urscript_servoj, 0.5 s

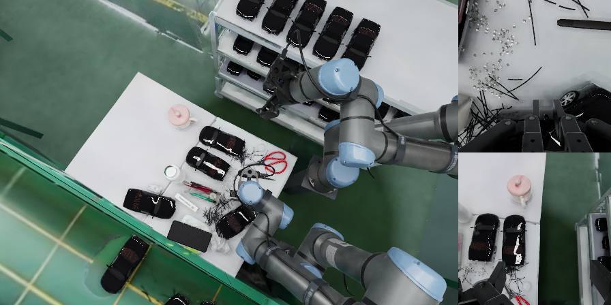R joints -73 -54 -112 -76 82 15, 379 -272 417, 48 0 -88, -2 -100 0, 88. L joints -102 -84 -140 -46 90 60, 299 14 55, 0 0 -100, -96 -29 0, 17. Camera 352 75 1212, 7 -18 -98, -92 -40 0
servoj([-1.2754, -0.9508, -1.9603, -1.3198, 1.4316, 0.2681]) # right
rq_move(0) # right
servoj([-1.7739, -1.4615, -2.4493, -0.8038, 1.5725, 1.0551]) # left
rq_move(206) # left

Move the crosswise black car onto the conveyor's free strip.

servoj([-1.7376, -1.3525, -2.4316, -0.9225, 1.5737, 1.2333]) # left
rq_move(90) # left
